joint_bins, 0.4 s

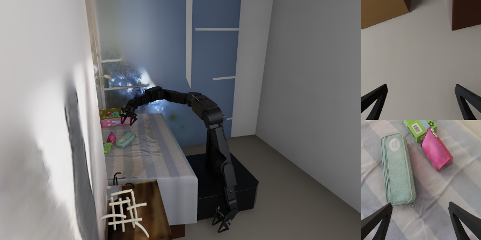R joints -93 42 93 -82 -94 7 52, 687 -155 115, 39 45 -80, 73 -68 -3, 82. L joints -8 -19 7 1 -4 0 59, 156 455 -492, 79 20 -58, 0 -95 -32, 99. Torso joints 253. Base. Camera 719 1546 796, -25 -90 -37, -96 27 0

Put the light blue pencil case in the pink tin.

132 117 127 128 135 138 118 210 128 128 128 128 128 128 128 253 128 128 128 128
